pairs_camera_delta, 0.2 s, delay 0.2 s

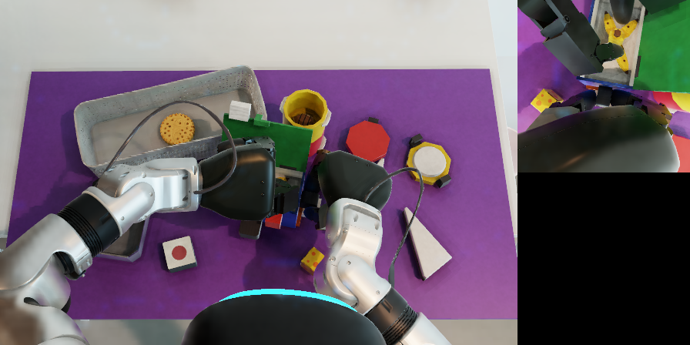R 70 38 864, -49 30 82, 3 -93 36, 16, tips -30 73 133, -27 95 125, -56 41 57. L 0 12 849, 18 -13 97, 96 23 -15, 30, tips 3 64 132, 5 101 135, 44 42 57. Camera 855, -1 -37 -93

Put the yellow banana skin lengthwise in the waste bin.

R: position x=+2 y=-1 z=+0 rotation rx=+0.1 ry=+0.0 rz=+0.0 grip=-16 thumb thumb_x=+0 thumb_y=+0 thumb_z=+0 index index_x=+0 index_y=+0 index_z=+0 | L: position x=+3 y=+3 z=+1 rotation rx=-0.5 ry=+0.2 rz=+0.4 grip=-30 thumb thumb_x=-3 thumb_y=+8 thumb_z=-2 index index_x=-1 index_y=-8 index_z=-2
